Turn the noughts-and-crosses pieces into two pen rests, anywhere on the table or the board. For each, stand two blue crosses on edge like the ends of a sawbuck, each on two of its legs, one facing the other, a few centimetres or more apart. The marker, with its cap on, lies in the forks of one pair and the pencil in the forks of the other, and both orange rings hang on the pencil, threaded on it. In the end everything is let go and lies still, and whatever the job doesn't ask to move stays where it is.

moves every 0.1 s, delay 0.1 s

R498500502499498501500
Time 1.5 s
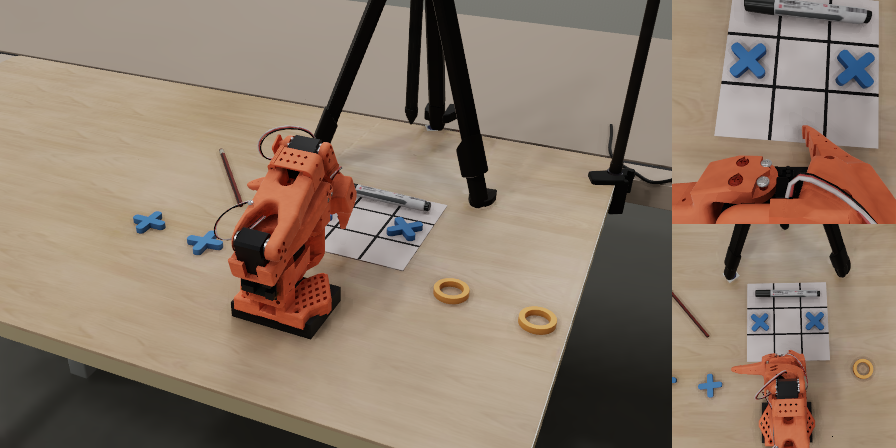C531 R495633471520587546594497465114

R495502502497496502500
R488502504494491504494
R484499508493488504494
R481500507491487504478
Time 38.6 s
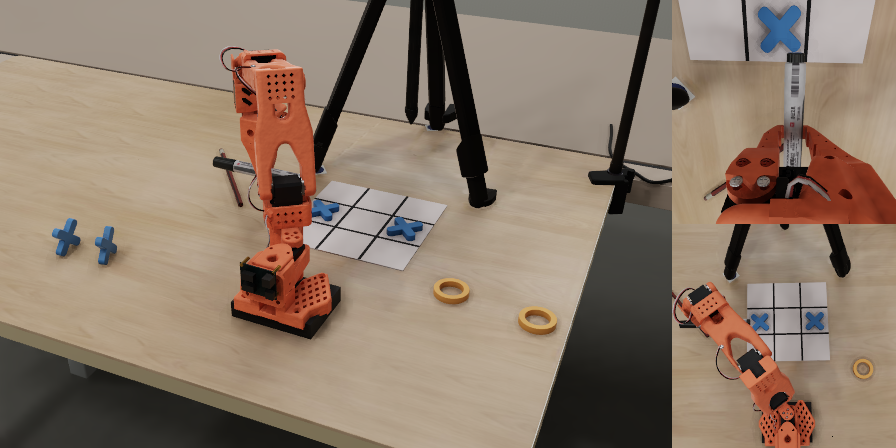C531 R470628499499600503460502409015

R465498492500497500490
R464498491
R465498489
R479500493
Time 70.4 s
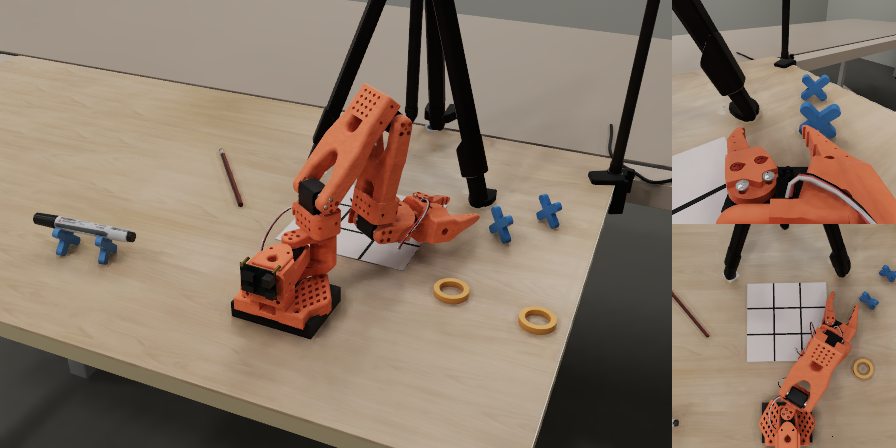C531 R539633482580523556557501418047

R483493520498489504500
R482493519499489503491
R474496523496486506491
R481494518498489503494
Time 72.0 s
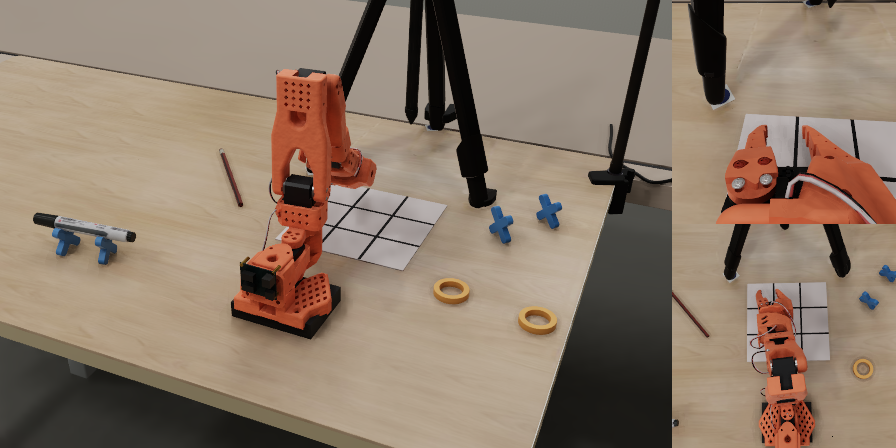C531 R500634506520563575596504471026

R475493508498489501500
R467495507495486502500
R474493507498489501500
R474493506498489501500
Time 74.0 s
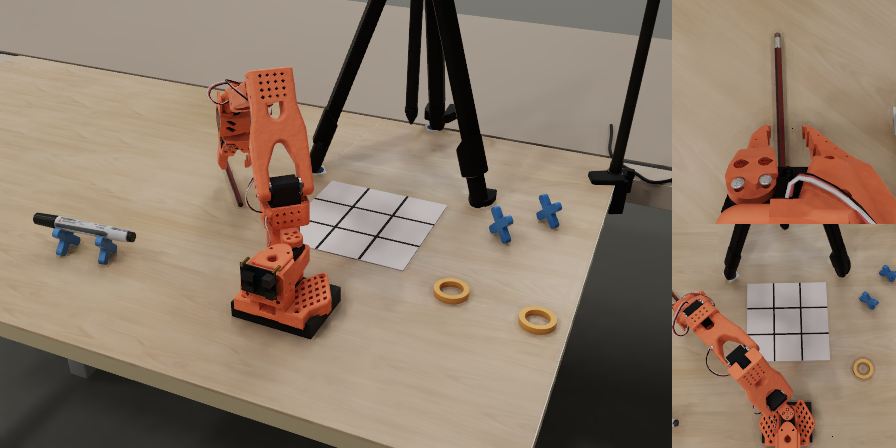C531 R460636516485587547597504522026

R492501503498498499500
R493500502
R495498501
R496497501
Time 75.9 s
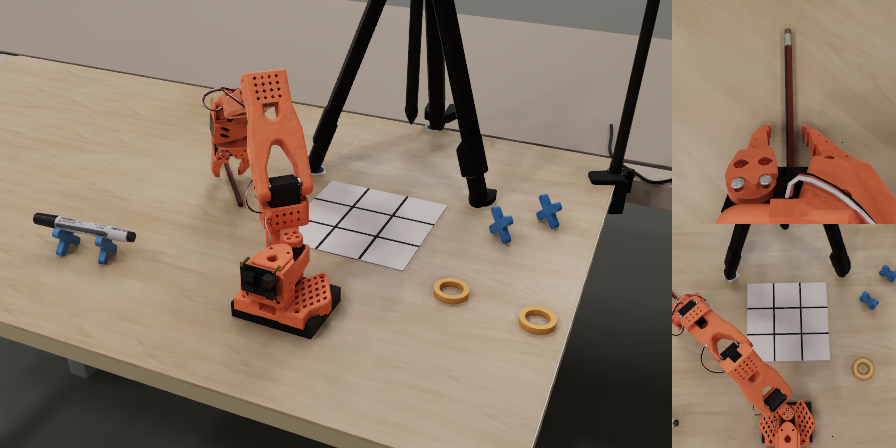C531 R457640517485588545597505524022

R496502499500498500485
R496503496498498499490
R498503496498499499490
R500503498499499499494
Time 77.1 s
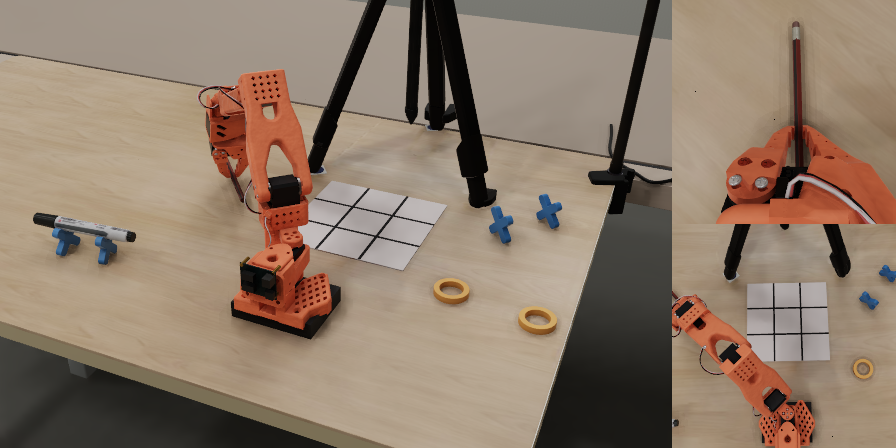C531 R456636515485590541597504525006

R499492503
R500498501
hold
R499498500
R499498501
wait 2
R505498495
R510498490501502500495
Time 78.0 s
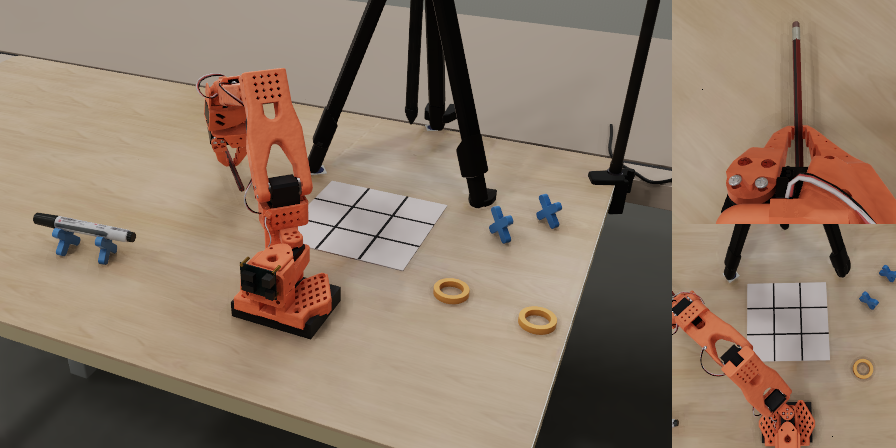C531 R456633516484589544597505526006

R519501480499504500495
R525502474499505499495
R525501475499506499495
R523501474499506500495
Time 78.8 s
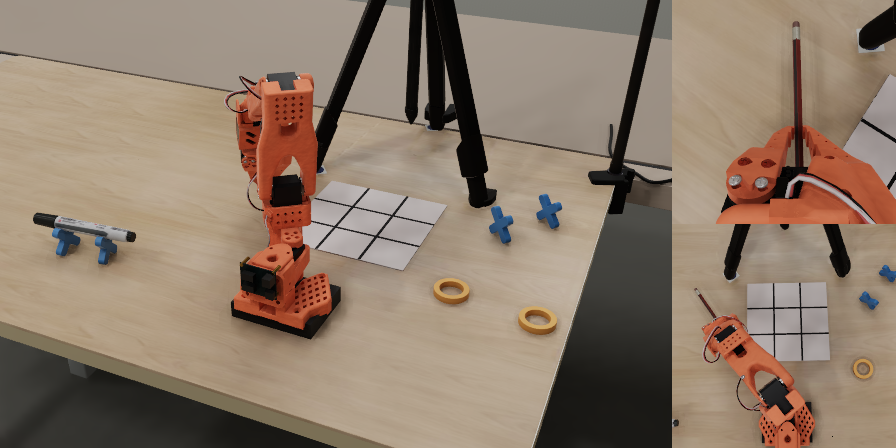C531 R471632496490589545599505513006

R523500476500510500495
R525501473499511499495
R526500478499513499495
R529499482499517500495
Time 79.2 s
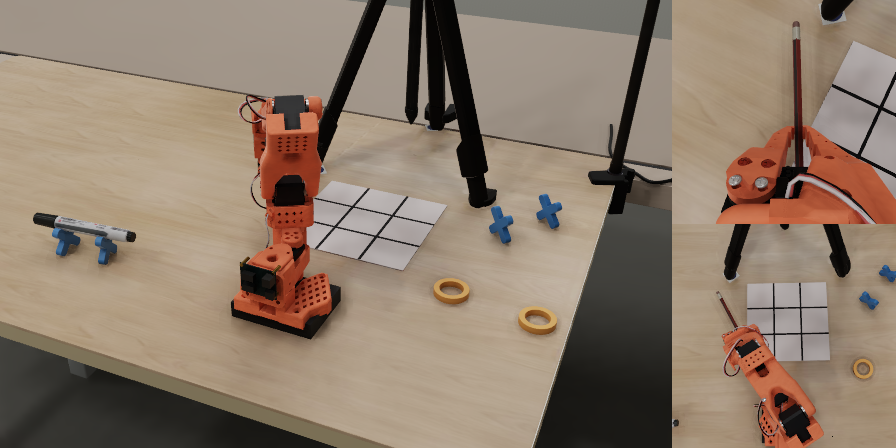C531 R480631488497588548600505498006

R528498487499518500495
R526498492499517500495
R526499494499517500495
R526499495499517500495
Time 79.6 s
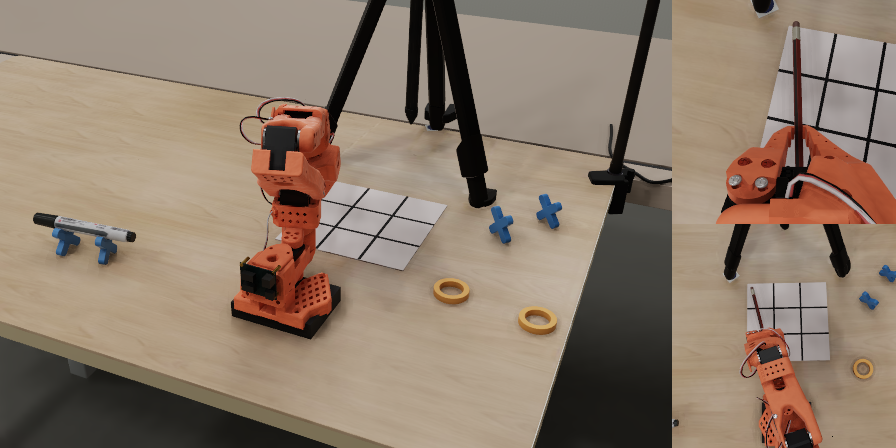C531 R491629484509588548596505472006

R525499495498517500495
R525499494498516500495
R526498493499516500495
R526498492499517500495
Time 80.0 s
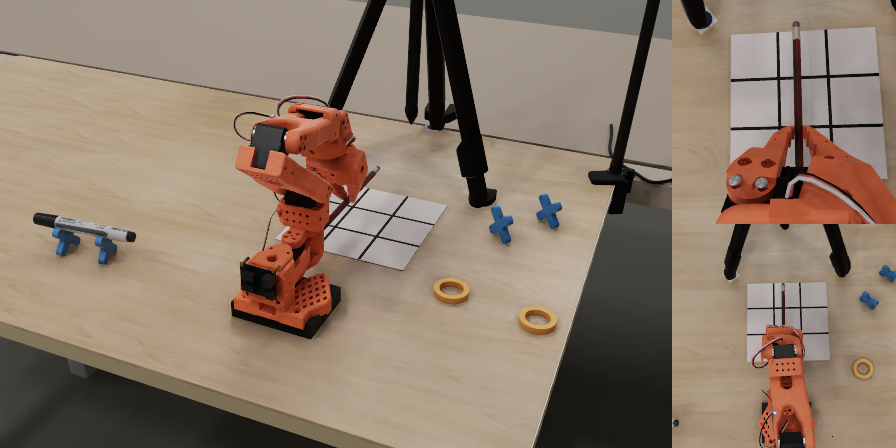C531 R501629481520588543587505450006

R525498490499516500495
R525498489498516500495
R525498488498516501495
R524498487498516501495
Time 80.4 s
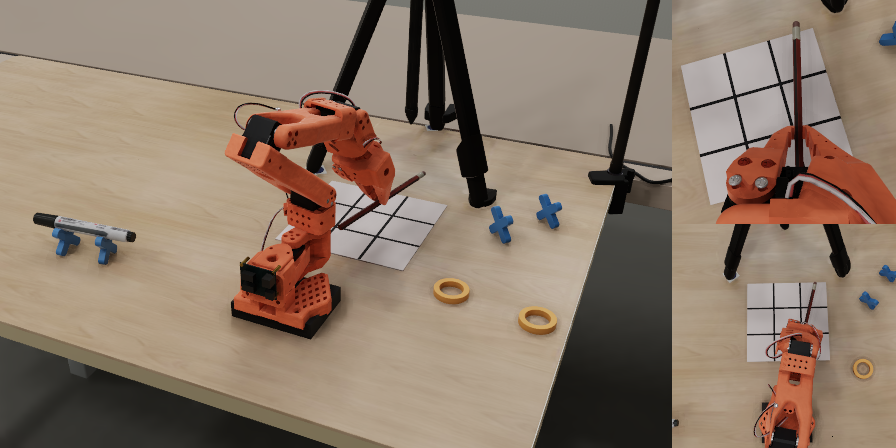C531 R512627477530588536572504431006

R526498487499516500495
R527498487499516500495
R531498490499515501495
R535498493499514501495
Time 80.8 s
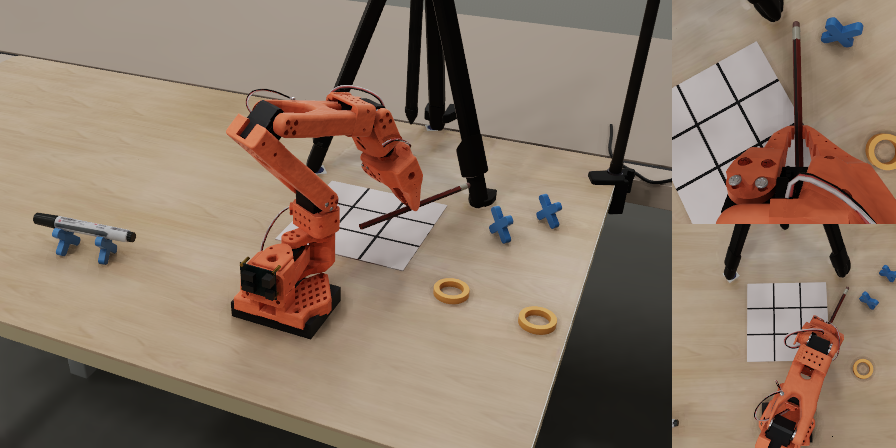C531 R522626472535589527554504416006

R527500496499510500495
R526501501499506500495
R532500505499505500495
R536501506499505500495
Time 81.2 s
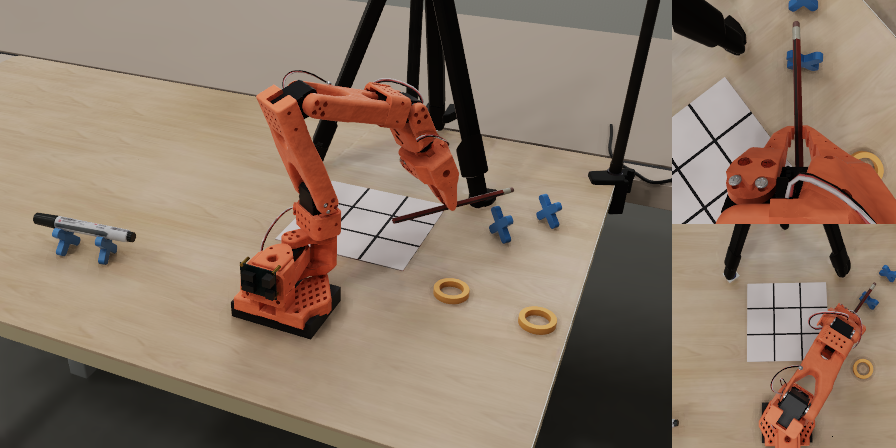C531 R535625473539589523544504411006

R521502503499503501495
R519503506
R527503513
R529504514
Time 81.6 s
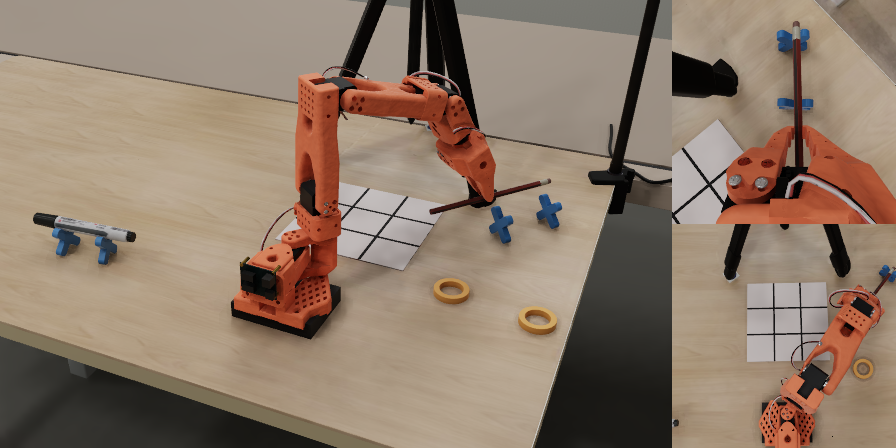C531 R546624477541588523543504410006

R526506513
R523506511
R518506509
R515506506
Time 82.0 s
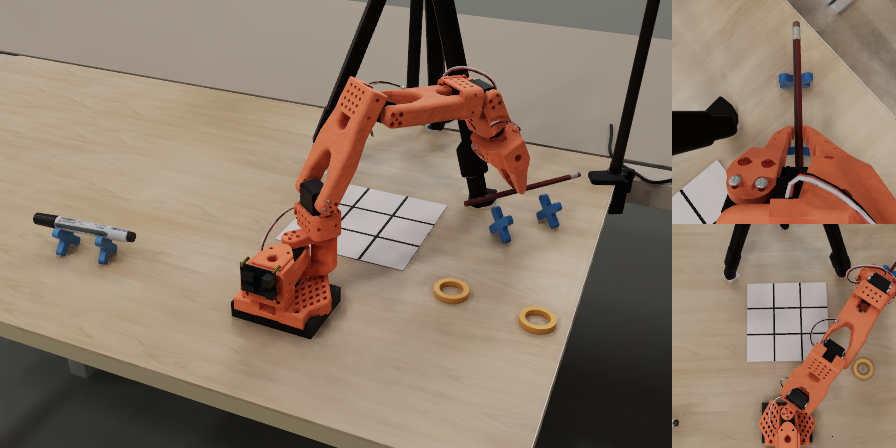C531 R556625483541589523543504410006

R508505503
R505508501
R504511500
R503512499
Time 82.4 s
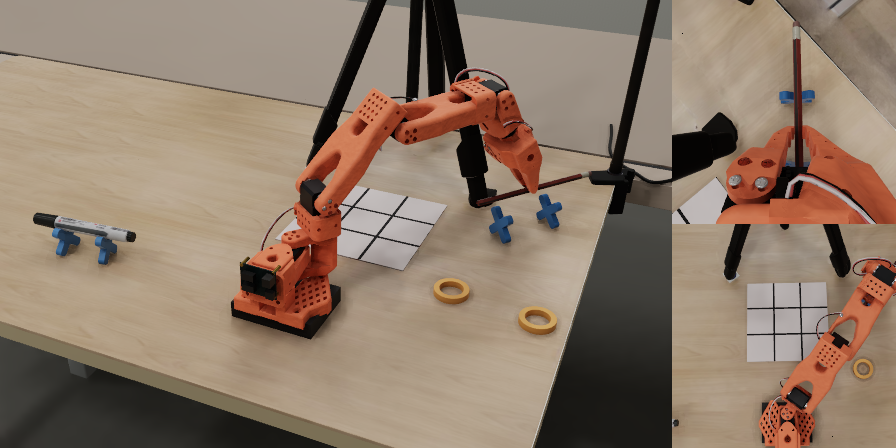C531 R559628484540589523543504410006

R503510500
R503509500
R503509500
R503509500
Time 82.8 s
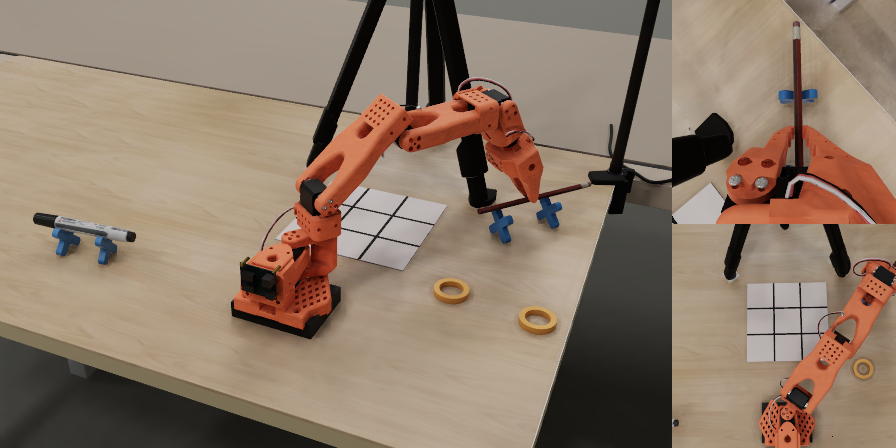C531 R560630485540589522543504410006

R502508499
R501505498
R501502498
R500503498
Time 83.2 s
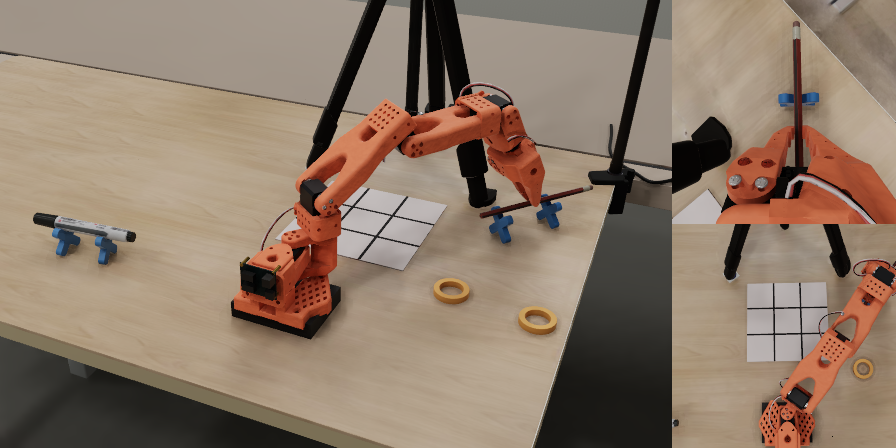C531 R561631485540589523543504410006

R500503498
R500503498
R500502499
R500502498
hold
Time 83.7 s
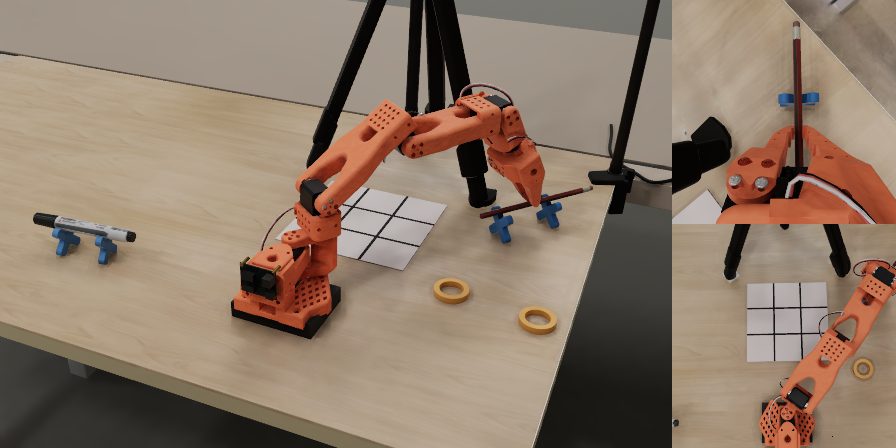C531 R561632485540589522543504410006

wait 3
R500502499500499499495
R498504499
R499502499500499499514
R500500500500499499509
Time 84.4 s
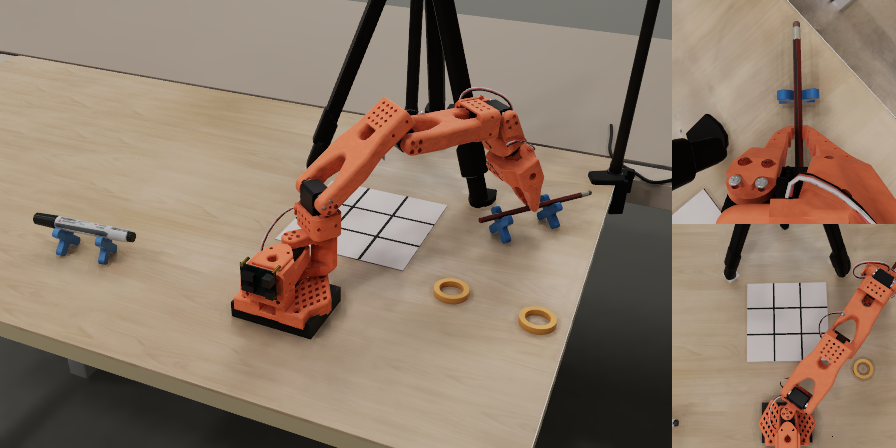C531 R560633484540589522543503410008

R501499499500500499515
R501499497500501499509
R501499497500501500506
R502499497
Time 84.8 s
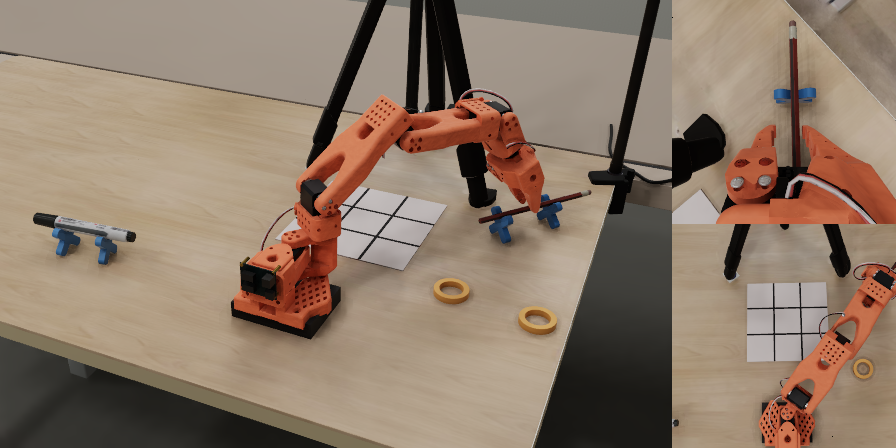C531 R560633483540589522542503409022

R502495498
R501492500
R499483498500500500500
R498477493499501501500
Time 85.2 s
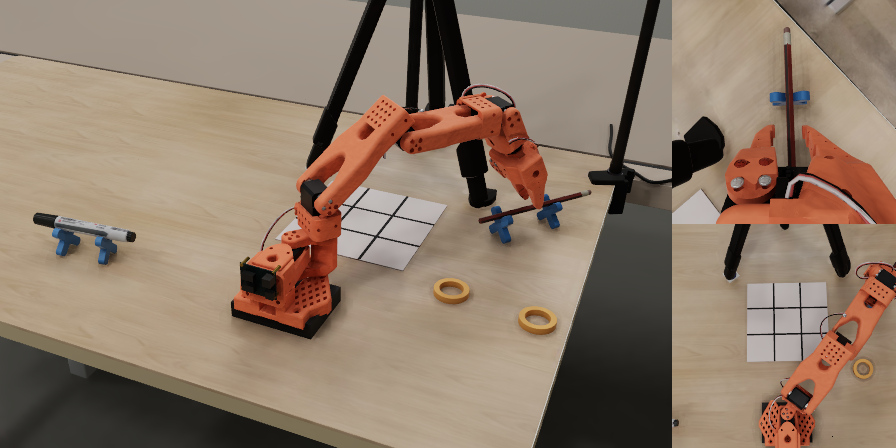C531 R560631482539590521541503409023

R495484482498504503508
R492495471498507505508
R489503469496508507505
R487503471497507507517
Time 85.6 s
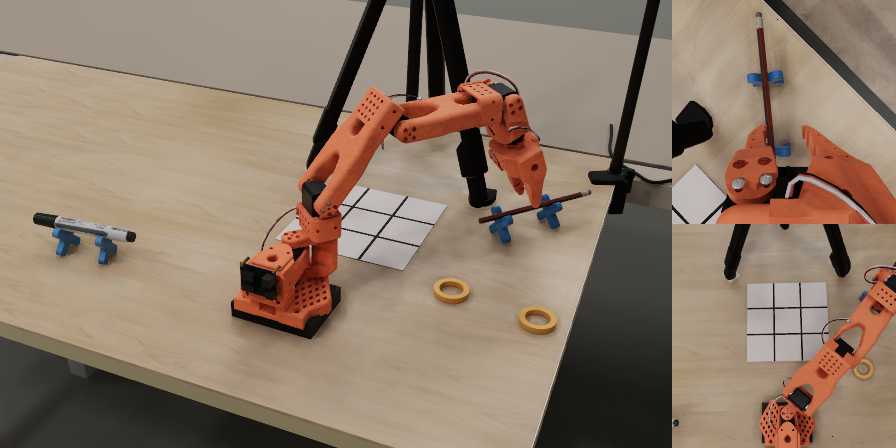C531 R557627472533593514532503405030

R485503470497508507516
R486503472497508507510
R484503474498507507511
R480504473498508508510
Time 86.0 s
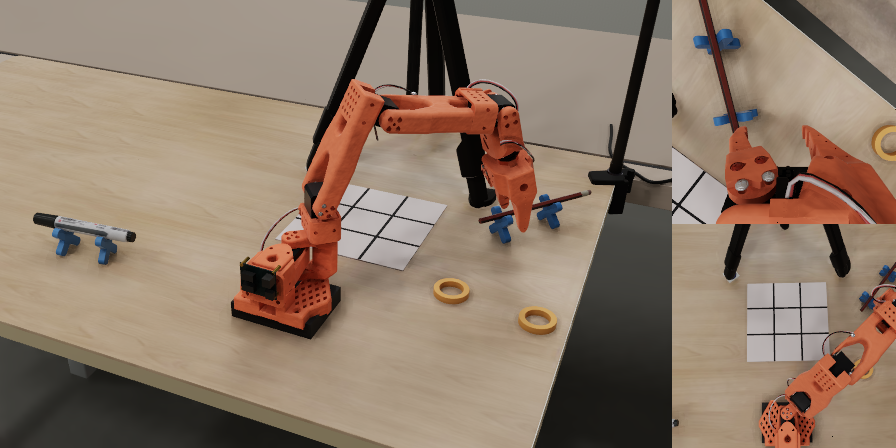C531 R550629460524597507521502402048

R483503476498507507506
R482503478498507507500
R477504476498509509500
R481503481499507507500
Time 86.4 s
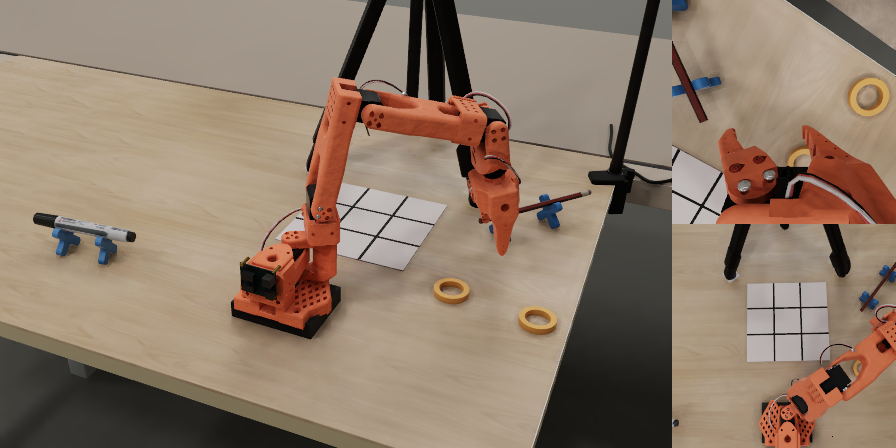C531 R542630450514599502508501400054

R482504485499506507500
R480504486499506508500
R482503488500506506500
R486502491500504505500
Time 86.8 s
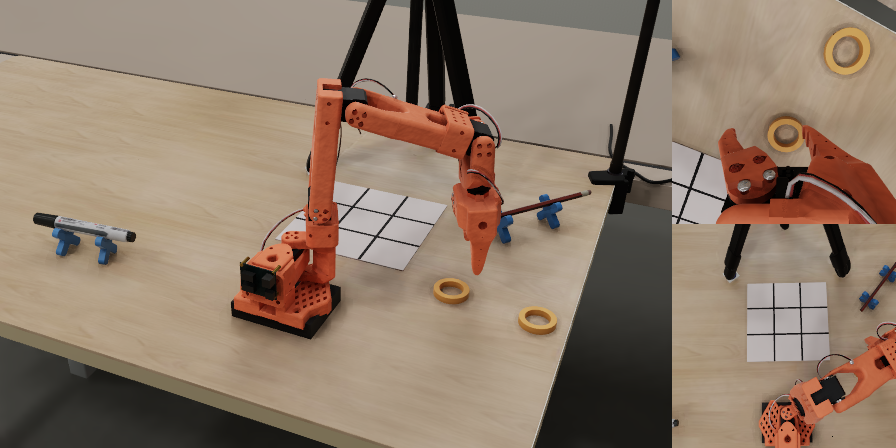C531 R535632444505600501499501400054

R492501494500502503500
R495505497500501504500
R495508498500500506500
R495508499500500506500
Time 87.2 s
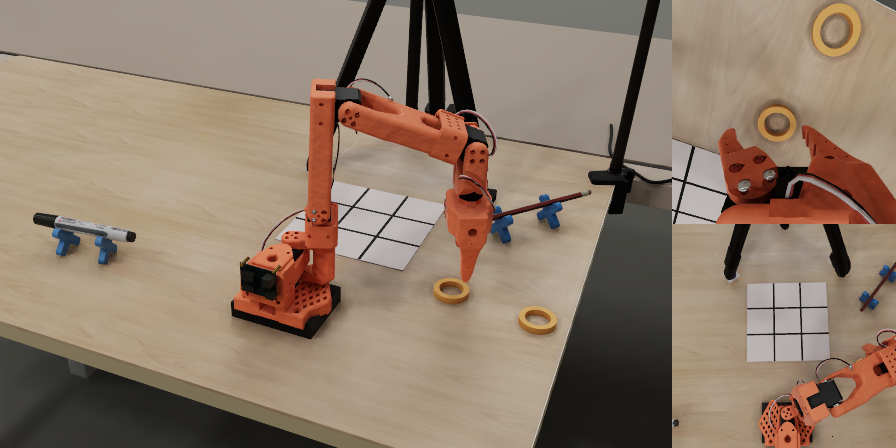C531 R532633443499600501496501400054

R497507499500500505500
R497507499500500505500
R496508499500500506500
R497506499500500505500
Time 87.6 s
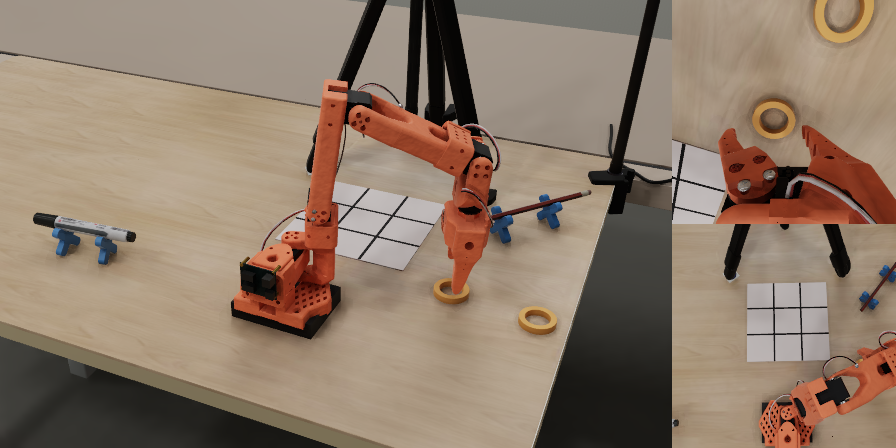C531 R530637442490600501495501400054

R500503499
hold
hold
hold
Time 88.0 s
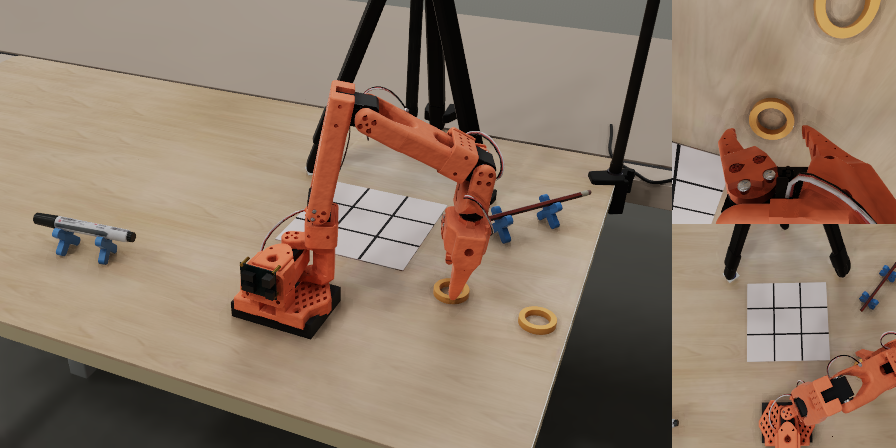C531 R530638442488599501495501400054

hold
R499504500
R498508500
R498511500
R499512500
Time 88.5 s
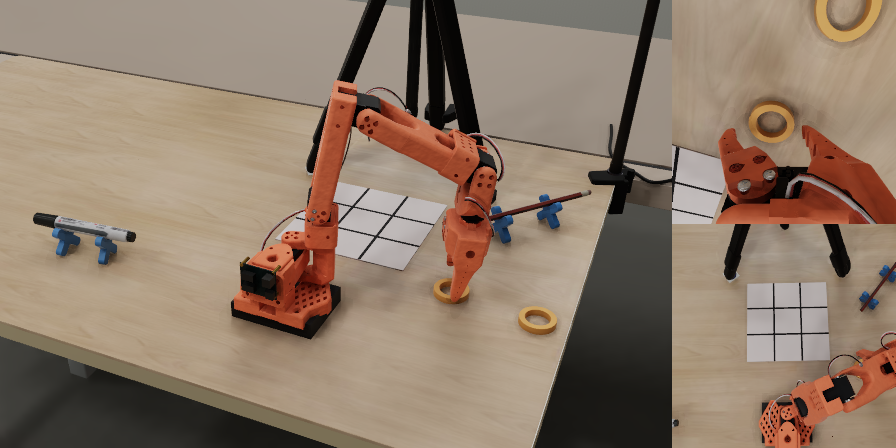C531 R531639442489599501496501400054

R497507502500499501493
R497503504500498501493
R498502506500497501483
R498501506500496501486
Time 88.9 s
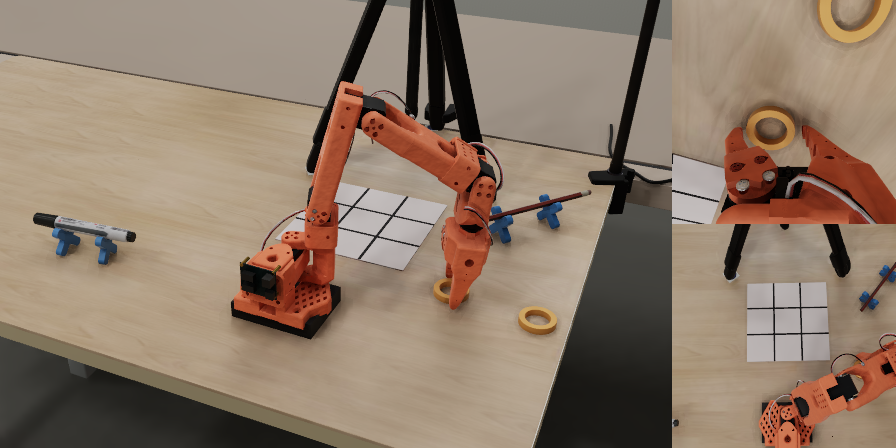C531 R530641443488599501497501400044

R499501504500497500484
R499501503500498500488
R499501502500499500488
R499501502500499501489
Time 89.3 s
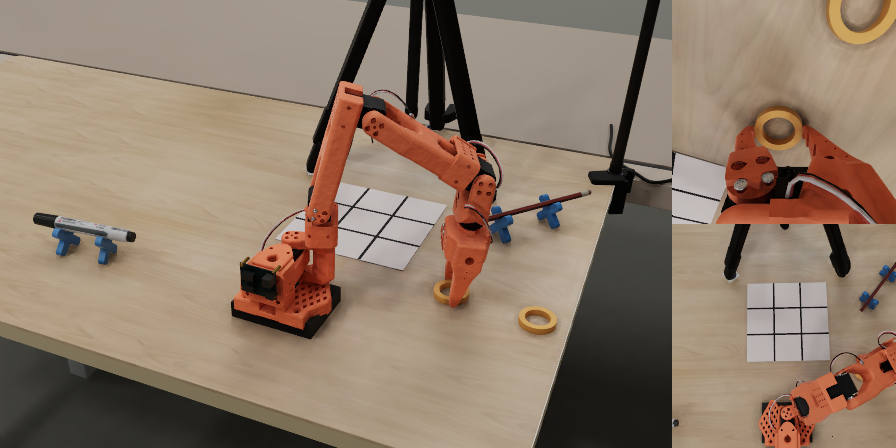C531 R530641443488599501498501400040

R499501502
R499496502
R499491501
R501483500
R501476500
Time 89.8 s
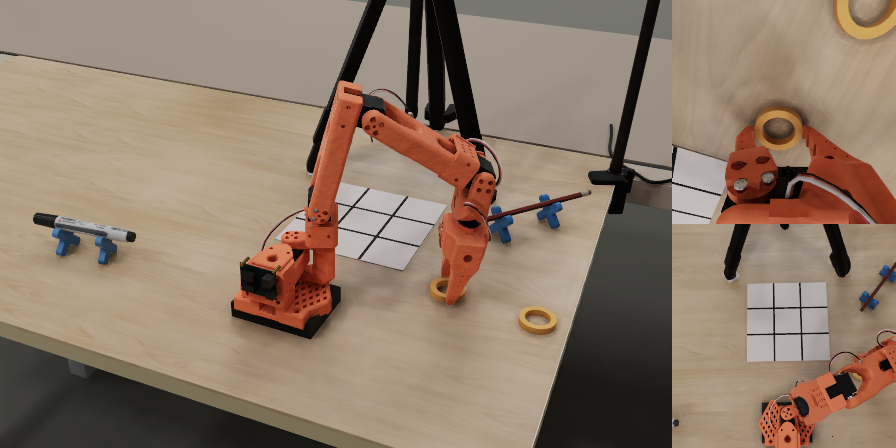C531 R528639444484599501499501400040

R504484500500500497490
R503494500
R502497500
R502497500
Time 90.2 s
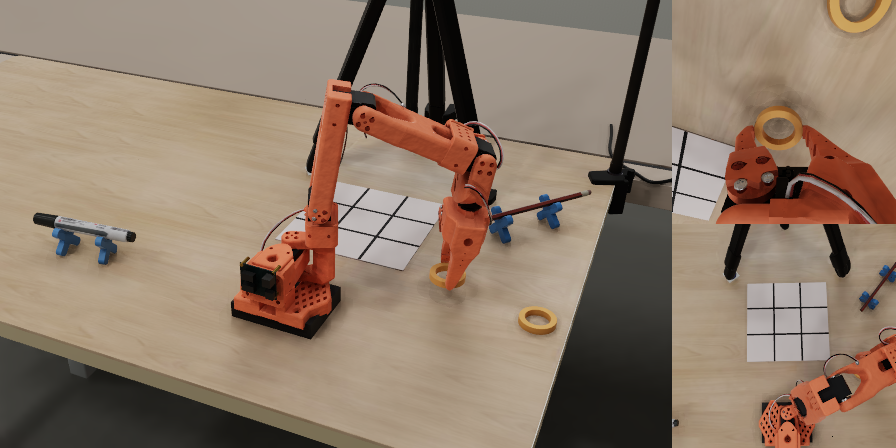C531 R529635444486599501499501400040

R502497500
R502498500
R502498500
hold
hold
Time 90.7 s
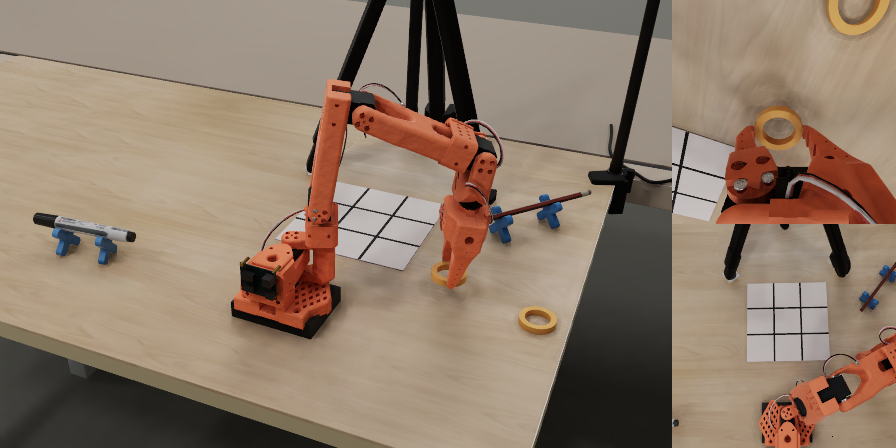C531 R529635444487599501499501400040

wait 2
R501500501500499497490
R502499502500499495490
R503499506500497490490
R503500508501495486490
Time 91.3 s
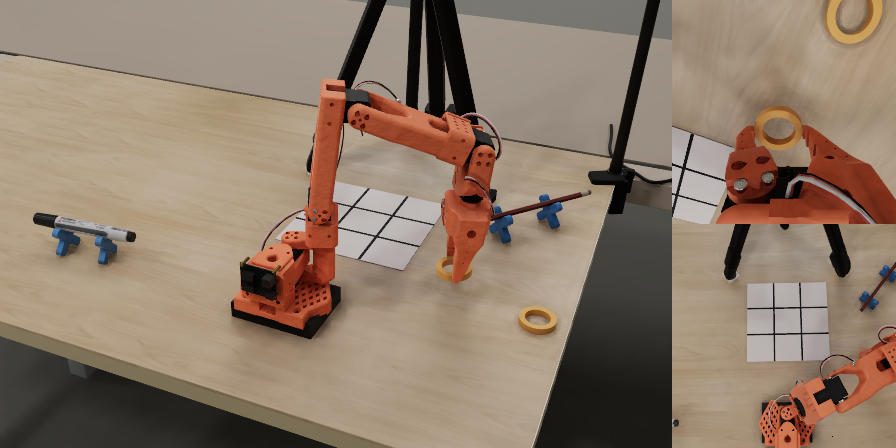C531 R531633445497600501502501400040

R502499509501495485490
R503498510502495484490
R503498510502494484490
R503498510502495484490
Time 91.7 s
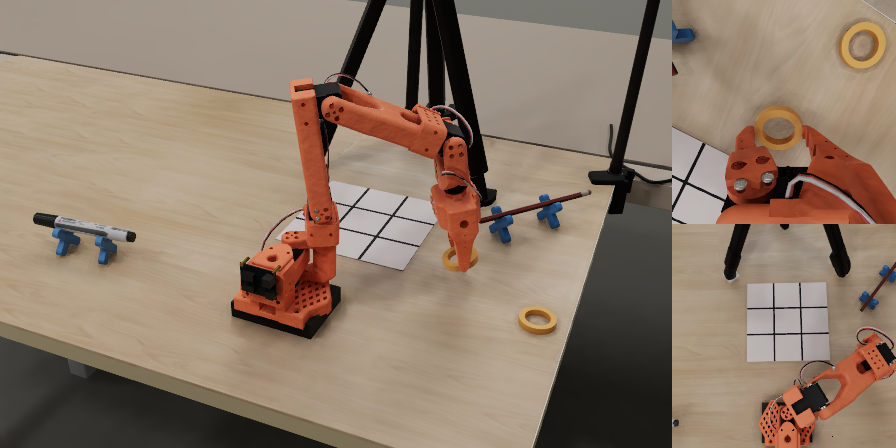C531 R534632449522598503510501401040

R502499510503495484490
R502499511503494485490
R502499511503494485490
R502498511504494484490
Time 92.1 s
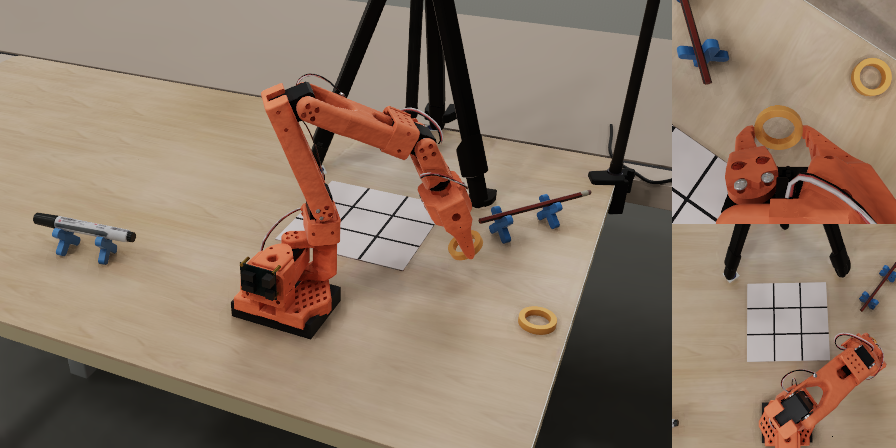C531 R536630454546588510519501402040

R501499511504495485490
R500499511504495485490
R500499511505495485490
R500499511505495485490
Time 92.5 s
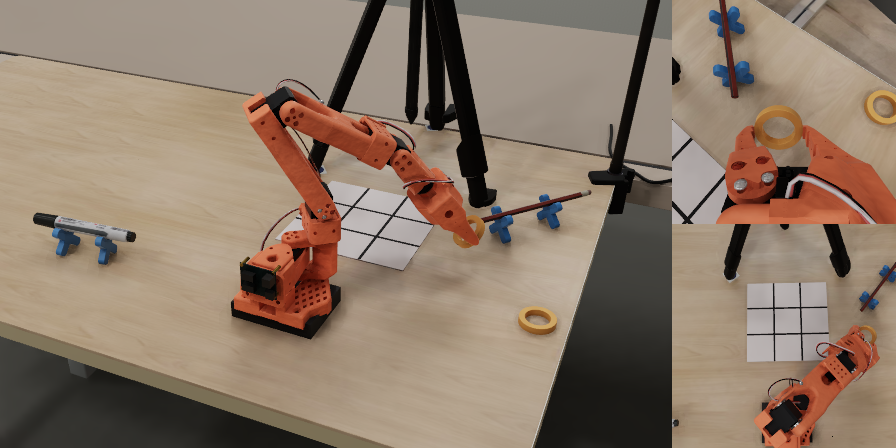C531 R538628459565573519527501404039

R500499512505494485490
R499499512505494485490
R498500511505495486490
R497502511505495487490
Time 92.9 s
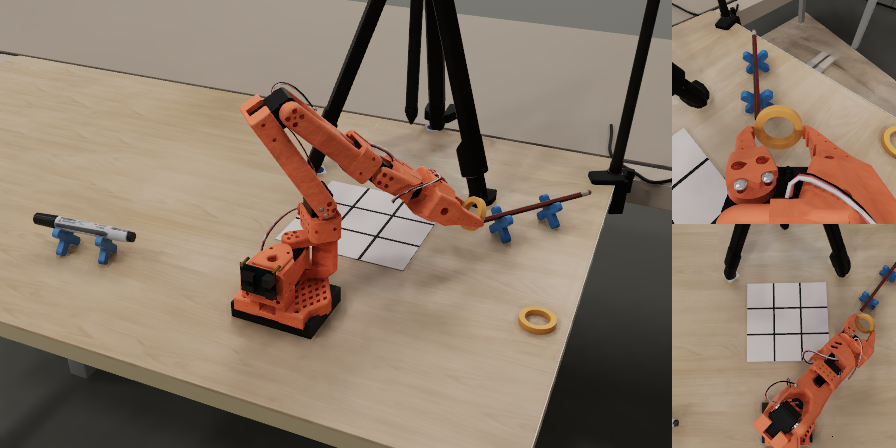C531 R540625464581550531535501406039

R498506511505495488490
R498509511506495488490
R498514506503497494490
R500517502501499499490
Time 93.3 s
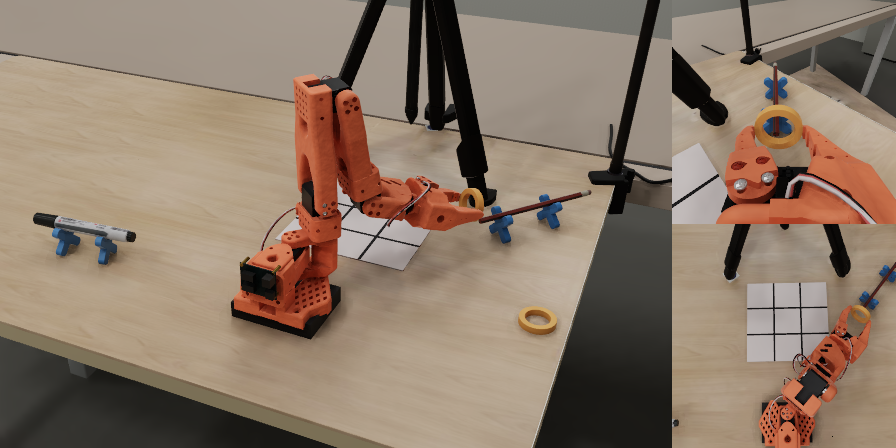C531 R539628469586534539541501409039

R502512501501500497490
R502510501501500498490
R502509501501500499490
R502508501501500498490
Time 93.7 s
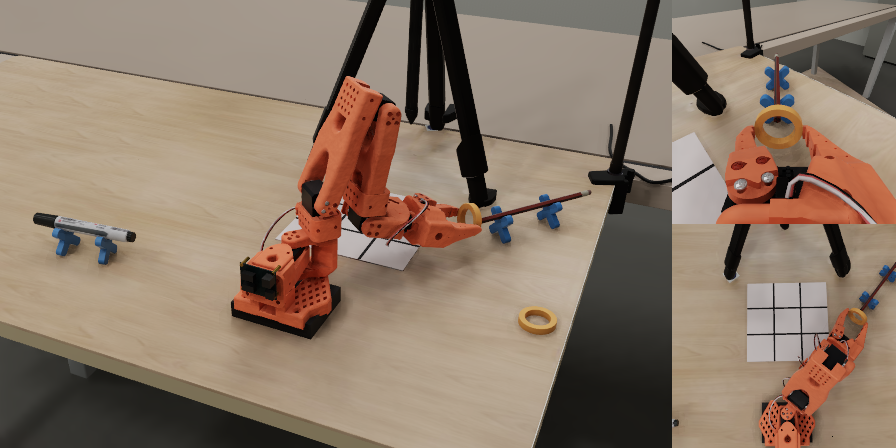C531 R540631469587529539541501409039

R501508501501500497490
R501507501
R500504501
hold
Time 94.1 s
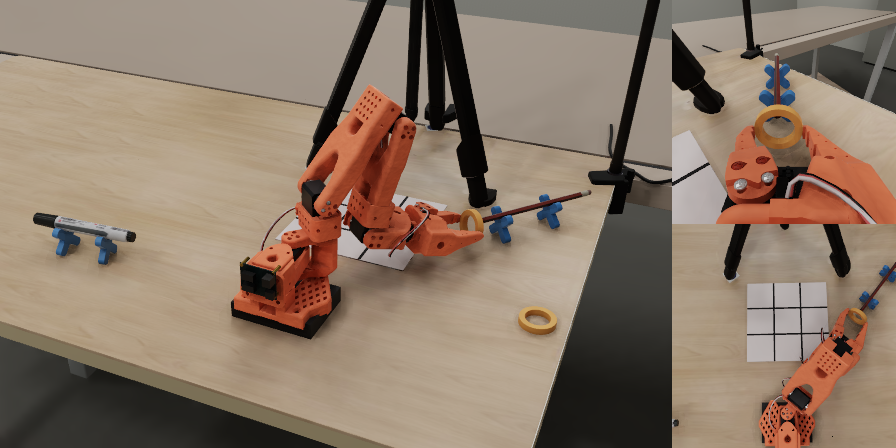C531 R541633470588526540541501409039

hold
hold
R502501501501500498490
R505502503502500497490
R509503505502500496490
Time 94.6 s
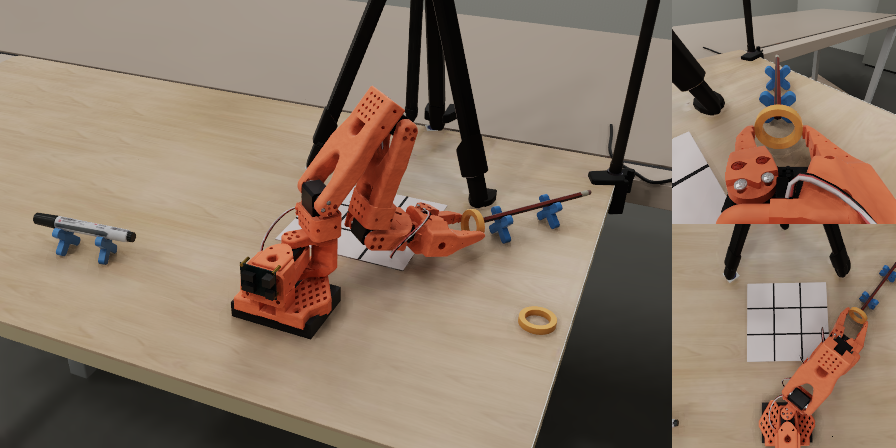C531 R542634470588523540541501409039

R511504507502500496490
R512503507502500496490
R512502506502500496490
R509503505502500497490
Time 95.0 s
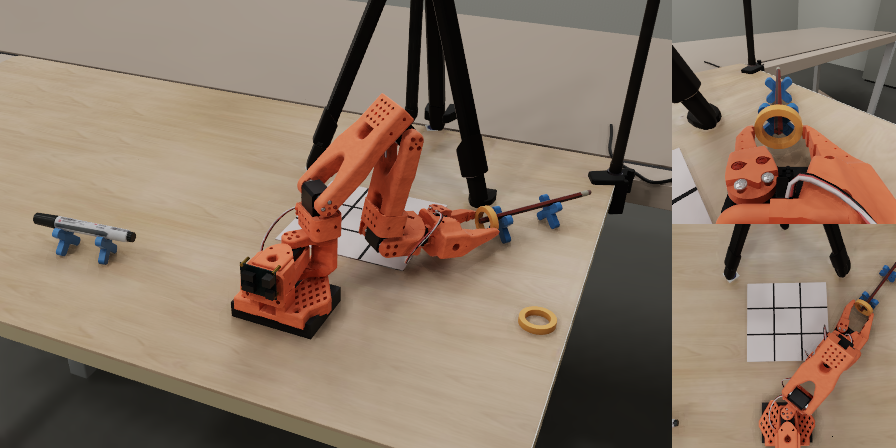C531 R548633473590513541542501409039

R506505503
R503504501500500500514
R500502500500500500509
R500502498500501500512
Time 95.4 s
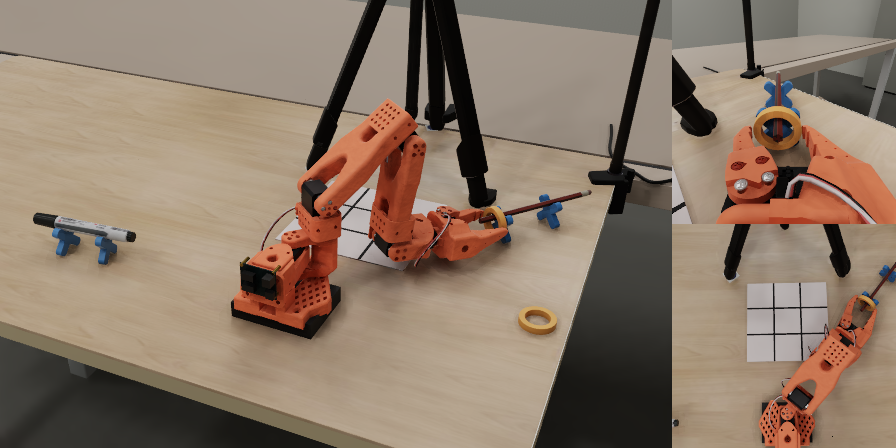C531 R549635474590512542542501409048

R501501497500501500506
R501502496
R502501496500502500500
R499501496
